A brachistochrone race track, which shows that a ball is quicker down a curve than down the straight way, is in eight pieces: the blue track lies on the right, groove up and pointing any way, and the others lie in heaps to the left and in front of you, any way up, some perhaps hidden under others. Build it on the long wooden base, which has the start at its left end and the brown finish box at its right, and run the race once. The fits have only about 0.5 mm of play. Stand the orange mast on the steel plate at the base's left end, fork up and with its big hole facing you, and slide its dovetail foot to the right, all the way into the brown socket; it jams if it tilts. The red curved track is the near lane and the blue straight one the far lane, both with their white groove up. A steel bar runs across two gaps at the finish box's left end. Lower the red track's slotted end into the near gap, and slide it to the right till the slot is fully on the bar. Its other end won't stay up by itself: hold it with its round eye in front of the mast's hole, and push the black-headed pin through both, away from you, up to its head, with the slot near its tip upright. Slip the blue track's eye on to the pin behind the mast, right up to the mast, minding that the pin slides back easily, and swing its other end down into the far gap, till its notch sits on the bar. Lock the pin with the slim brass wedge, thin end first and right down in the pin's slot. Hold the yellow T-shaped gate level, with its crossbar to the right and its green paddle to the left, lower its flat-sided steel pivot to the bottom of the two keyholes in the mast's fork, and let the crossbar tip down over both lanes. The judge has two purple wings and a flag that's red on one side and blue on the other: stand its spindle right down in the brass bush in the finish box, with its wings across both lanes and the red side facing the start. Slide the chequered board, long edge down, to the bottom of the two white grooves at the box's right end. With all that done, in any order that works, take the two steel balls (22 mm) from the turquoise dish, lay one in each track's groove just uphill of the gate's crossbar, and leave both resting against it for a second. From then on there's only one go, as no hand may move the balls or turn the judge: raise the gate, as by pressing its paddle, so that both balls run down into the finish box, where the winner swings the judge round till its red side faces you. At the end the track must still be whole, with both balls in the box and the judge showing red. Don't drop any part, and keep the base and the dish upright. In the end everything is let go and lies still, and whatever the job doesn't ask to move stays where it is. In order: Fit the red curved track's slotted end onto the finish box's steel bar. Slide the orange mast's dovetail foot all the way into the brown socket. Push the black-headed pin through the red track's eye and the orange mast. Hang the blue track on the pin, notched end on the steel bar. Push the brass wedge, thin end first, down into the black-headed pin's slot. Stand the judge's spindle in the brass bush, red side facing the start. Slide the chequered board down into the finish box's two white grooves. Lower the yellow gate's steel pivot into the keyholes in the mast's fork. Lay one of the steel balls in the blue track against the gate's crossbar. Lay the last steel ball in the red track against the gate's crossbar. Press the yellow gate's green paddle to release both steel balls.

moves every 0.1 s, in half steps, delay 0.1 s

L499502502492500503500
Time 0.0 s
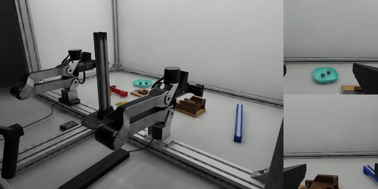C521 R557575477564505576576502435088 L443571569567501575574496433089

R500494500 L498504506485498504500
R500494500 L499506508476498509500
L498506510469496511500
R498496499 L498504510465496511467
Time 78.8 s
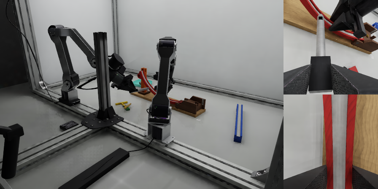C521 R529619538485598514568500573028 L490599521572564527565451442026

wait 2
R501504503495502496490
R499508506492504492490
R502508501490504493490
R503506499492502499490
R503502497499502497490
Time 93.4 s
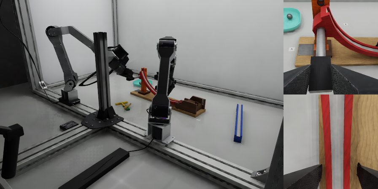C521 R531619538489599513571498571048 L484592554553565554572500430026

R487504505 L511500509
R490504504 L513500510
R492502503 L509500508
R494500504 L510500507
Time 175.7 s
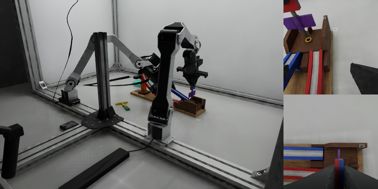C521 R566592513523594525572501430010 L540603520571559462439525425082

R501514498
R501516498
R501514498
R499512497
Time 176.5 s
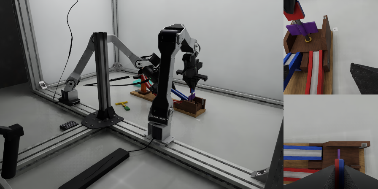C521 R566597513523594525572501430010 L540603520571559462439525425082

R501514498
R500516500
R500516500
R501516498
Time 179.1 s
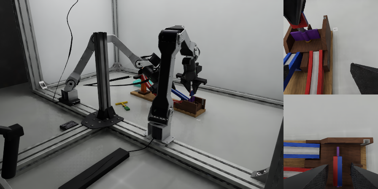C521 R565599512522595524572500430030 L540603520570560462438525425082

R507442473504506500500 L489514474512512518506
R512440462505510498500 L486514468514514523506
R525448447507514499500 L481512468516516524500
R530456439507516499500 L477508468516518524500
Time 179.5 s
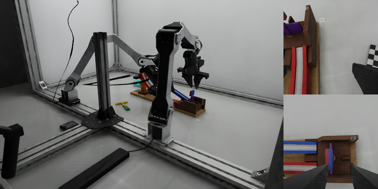C521 R568589506525594525568502427030 L536607514556573461427521434088

R530468441507516499500 L471504470515518526500
R522478448504514500500 L467502471515520526500
R511488470504508502500 L464496472516520524500
R504494486 L465494474515518522500
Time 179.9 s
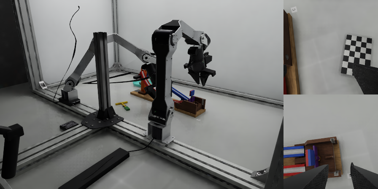C521 R573584497528592527561504421030 L528608508535586463416512447088

R500500496 L478494484510512513500
L483494488507510509500
L480496491506510511500
L480496491506510511500
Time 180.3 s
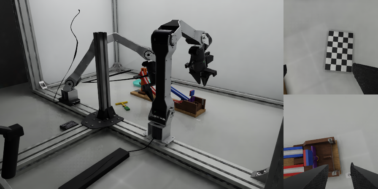C521 R573584497528592527561504421030 L523607505524590465411506455088

L484496491507508509500
L489496495507506505500
L491496496505506504500
L488496497504506506500
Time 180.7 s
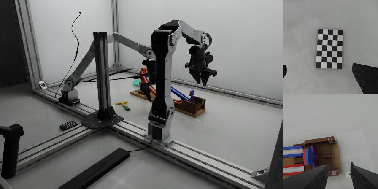C521 R573584497528592527561504421030 L520606503517592466408503460088

L488496497504506506500
L489496495504506506500
L493498497503504503500
hold
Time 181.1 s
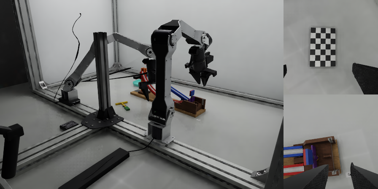C521 R573584497528592527561505421030 L518605502513593467407500463088

hold
hold
L500518500510500502490
L501534498513500505490
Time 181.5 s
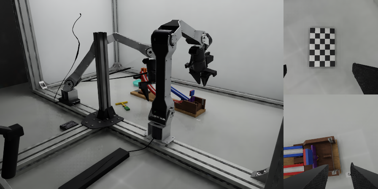C521 R573584497528592527561505421030 L518606503513594469407501464084

L502552490517500507494
L503556493517500507500
L503536493512500503500
L503528497508498501500
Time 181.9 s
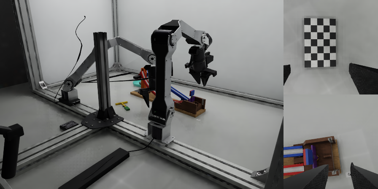C521 R573584497528592527561505421030 L518616501506598479406499465078

L503526499506498501500
L502528496
L500528496504500502500
L499524497
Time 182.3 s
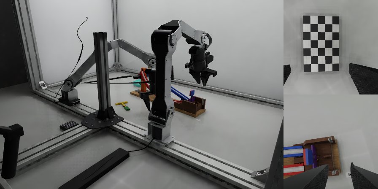C521 R573584497528592527561505421030 L518620501507598482406500465078

L501518498
L503516499
L501516498
L501516498
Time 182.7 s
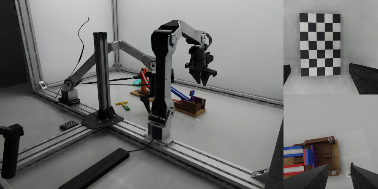C521 R573584497528592527561505421030 L519623500507598482406500465078

L501516498
L500510500
L500506500
hold
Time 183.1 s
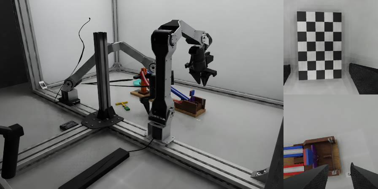C521 R573584497528592527561505421030 L518625500506598483406500465078

hold
hold
L502502501503498499460
L500502500502498501460
L498502499500500500460
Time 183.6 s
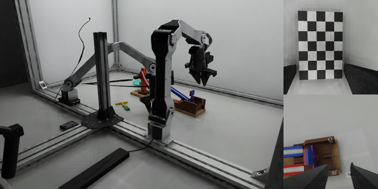C521 R573584497528592527561505421030 L519625500507598483407500464055

L500500500500500500460
L500500500500500500460
L500500500500500500460
hold
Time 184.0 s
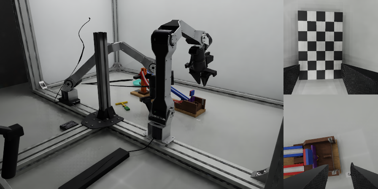C521 R573584497528592527561505421030 L519625500507598483407501464055

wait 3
L500488500
L500476500
L501454503
L507436505
R483500508500492504500 L511416509497504488490
R469500517500486511500 L512410514493508480490
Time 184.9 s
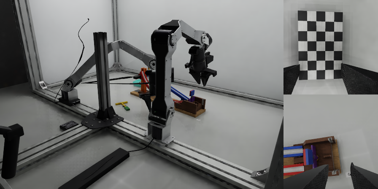C521 R572584497526593527562505422030 L518617500506598484406500465055

R449498524499478517500 L504416526490512472490
R435496529500472520500 L497426532489514469490
R429494528501470522500 L488434534492514468490
R426492525502470525500 L484438532494516467490
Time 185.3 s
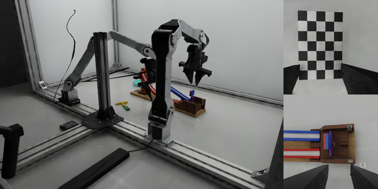C521 R560584501508595530573515434030 L519601506524594476405518475055

R454494517500482515500 L487462521496510479490
R454492515501482513500 L484466522498508480490
R438488517502476520500 L482458523499514471490
R451492512502482516500 L483462519499510478490
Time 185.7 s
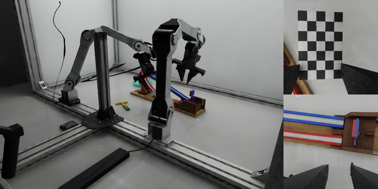C521 R549582504490594532580527446030 L515595510537589472407533483055

R451490512502482516500 L485458520499508476490
R436484512502476520500 L478458521502514470490
R450486509502482516500 L478468517500510478490
R451484507502482516500 L478466517501508477490
